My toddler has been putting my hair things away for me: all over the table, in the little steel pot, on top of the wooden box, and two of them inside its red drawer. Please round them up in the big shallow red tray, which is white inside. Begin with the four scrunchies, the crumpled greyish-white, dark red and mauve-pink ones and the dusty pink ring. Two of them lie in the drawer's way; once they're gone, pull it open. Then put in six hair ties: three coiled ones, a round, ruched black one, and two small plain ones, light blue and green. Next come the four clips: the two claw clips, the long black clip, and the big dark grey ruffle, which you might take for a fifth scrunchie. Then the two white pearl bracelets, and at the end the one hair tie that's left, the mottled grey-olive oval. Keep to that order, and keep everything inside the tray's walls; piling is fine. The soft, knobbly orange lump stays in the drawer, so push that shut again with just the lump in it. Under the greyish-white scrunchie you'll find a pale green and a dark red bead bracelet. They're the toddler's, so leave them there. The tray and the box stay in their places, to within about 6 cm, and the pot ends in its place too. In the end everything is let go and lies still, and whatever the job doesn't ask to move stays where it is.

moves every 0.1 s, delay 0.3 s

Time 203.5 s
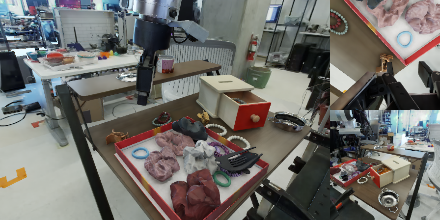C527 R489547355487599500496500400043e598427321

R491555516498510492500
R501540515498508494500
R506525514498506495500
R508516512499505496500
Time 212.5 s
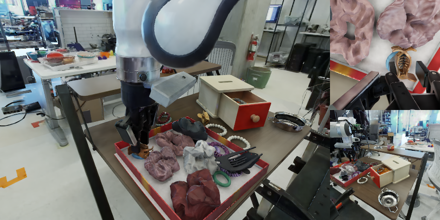C527 R491574346501600499455500411036e582439319

hold
hold
hold
hold
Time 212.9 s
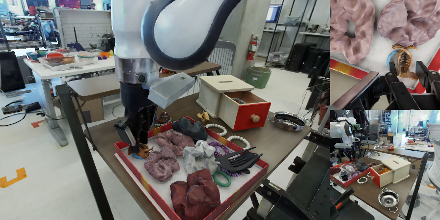C527 R490575347501600500454501411036e581439318

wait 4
R500486499
R501473499499498500500
R508456507498494497505
R517441513496490494505
R536439531495486492509
R551443545493485492500
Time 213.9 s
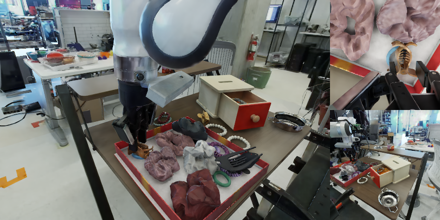C527 R489573347500600501455501411036e582438318

R563457557492485493507
R569470561491486494500
R569481561490486494507
R567487560490486495500
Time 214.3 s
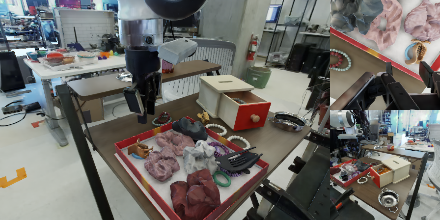C527 R497558358507600501465503406046e588432319

R563495559490485495508
R560502559489485495505
R549521550488484495509
R538537542487483495505
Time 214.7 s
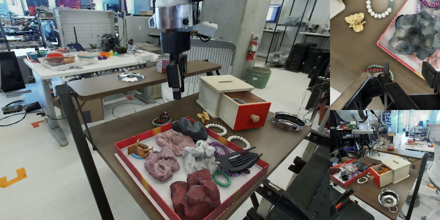C527 R518552381515599498478501403053e597431324

R522548523488486497505
R511552510491489498500
R503537502494493499500
R499519500496495499500
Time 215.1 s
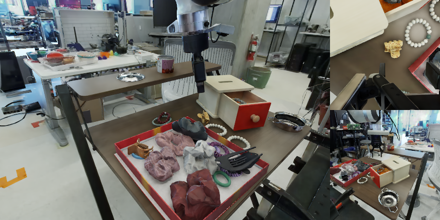C527 R535556397522597493491495401063e600437329

R497504502498496499500
R498495503499496500500
R500494503498497499500
R502496501498497499500
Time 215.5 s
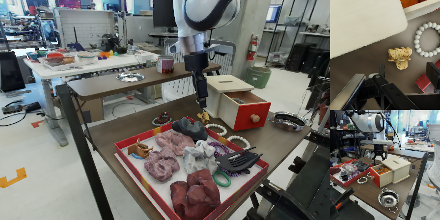C527 R537569397524596489496489401064e599447332

R502497500
hold
R500501498
R500501498
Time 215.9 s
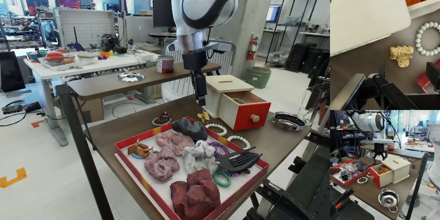C527 R537567399524596489498489401064e598447332

R499501498
R499501499
hold
hold
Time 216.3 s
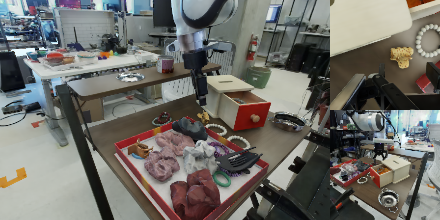C527 R537567399525596489500488401064e598447332

hold
hold
hold
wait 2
R503508497
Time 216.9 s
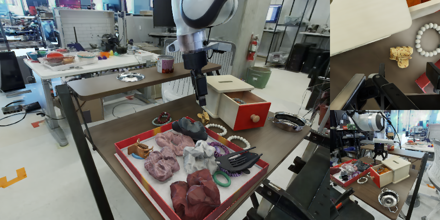C527 R537567398525596488499488401064e598448332

R506516495500502500500
R508524494
R508529494
R506528495
R504526495
R503521496
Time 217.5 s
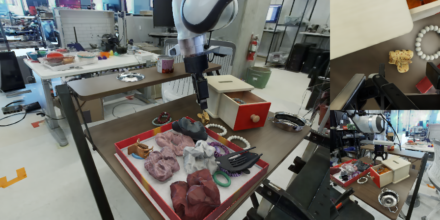C527 R539571397526596487499487401064e597449333

R502517496503501501500
R501511497503501501500
R501506498503501501500
R500503499503501501500
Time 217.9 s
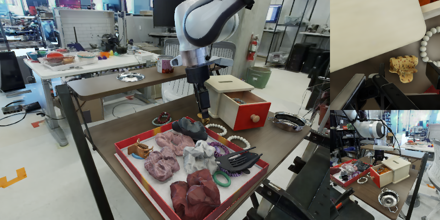C527 R540578396525596485498486401064e597453334

R500501499503501501500
hold
hold
R501501498502501500460
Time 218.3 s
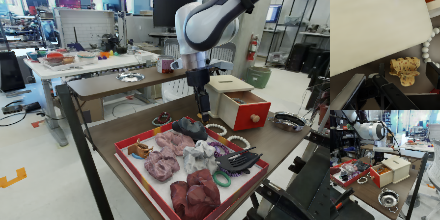C527 R541580396525596486498486401064e597453334

R503499499502501500460
R504497500502500500460
R504497500501500499460
R504497499500500499460
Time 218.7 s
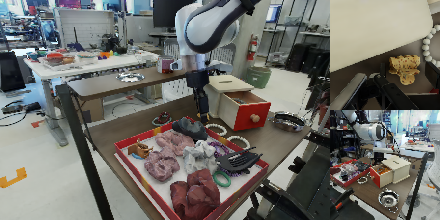C527 R540581396524596487497487401056e597453334

R503497500500500500470
R503498500500500500478
R502498500500500500478
R499499500500500500478
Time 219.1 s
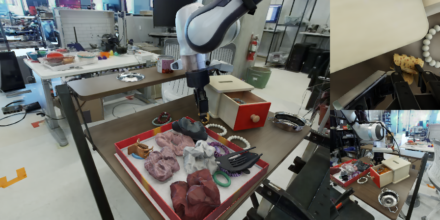C527 R540581396524596488497488401023e598452334

R498499500
R497500500
R497500500
R498500500
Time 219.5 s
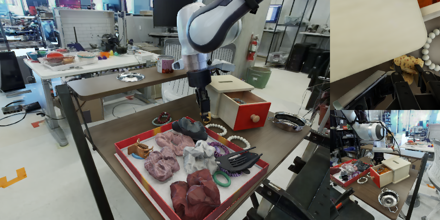C527 R541581396524596488497488401023e598452334

R498491500
R499481501
R500469501
R502460499
R504467496
R505478493
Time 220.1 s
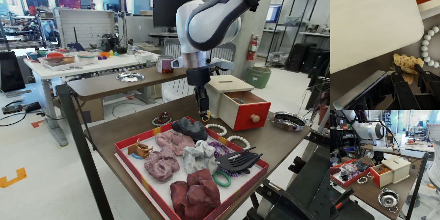C527 R540578396524596489497489401023e598450333

R505490492497501499490
R504498491496501499490
R504501492496501500490
R503500493497501500490
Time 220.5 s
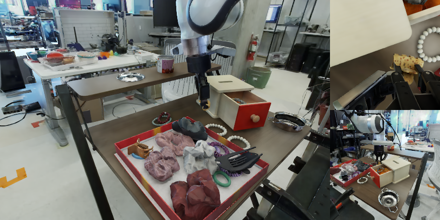C527 R540569398524597491498491400023e599445332

R501500494497501500490
R500499496
R499498498
R499498500
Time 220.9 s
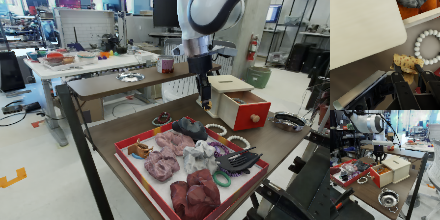C527 R541570397525596489498490401023e600445332

R499498501
R499499502
hold
hold
